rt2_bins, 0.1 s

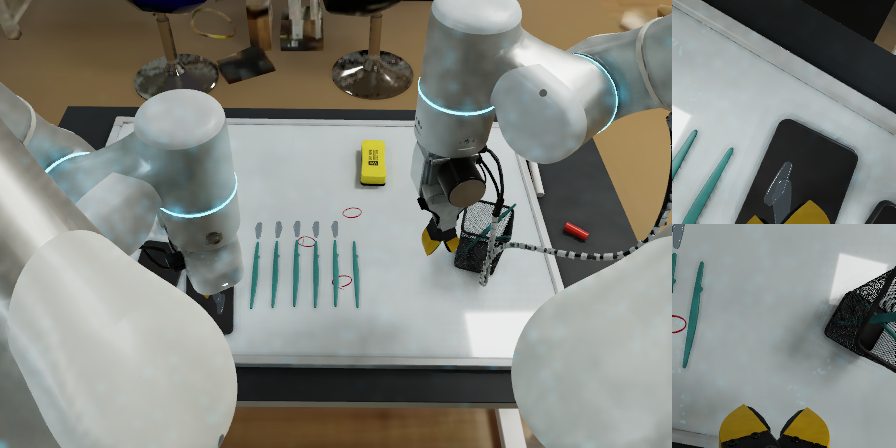R 591 -150 133, -2 0 -100, 18 -98 0, 17. L 579 208 54, 0 1 -100, -41 91 1, 7. Camera 61 34 836, 64 -3 -77, -3 -100 1

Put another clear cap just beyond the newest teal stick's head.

0 131 108 133 128 128 134 223 139 111 128 128 129 119 255
